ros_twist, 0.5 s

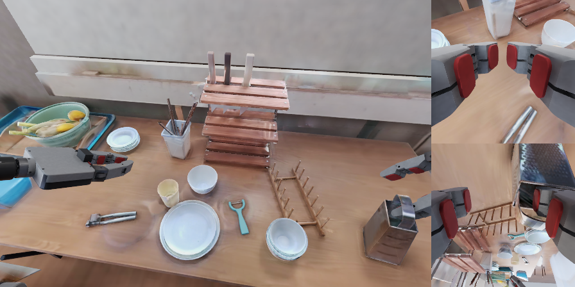R 385 -510 195, 16 32 -93, -95 29 -6, 106. L 536 303 159, 58 -50 -65, -66 -75 -1, 21. Base. Camera 78 -1 714, 71 0 -71, -1 -100 0

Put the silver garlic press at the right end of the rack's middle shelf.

right_twist: {linear: {x: -0.012, y: -0.027, z: -0.002}, angular: {x: 0.14, y: -0.06, z: 0.00}}
right_gripper: {position: 0.106}
left_twist: {linear: {x: 0.000, y: 0.000, z: 0.000}, angular: {x: 0.00, y: 0.00, z: 0.00}}
left_gripper: {position: 0.024}
cmd_vel: {linear: {x: 0.000, y: 0.000}, angular: {z: -0.002}}
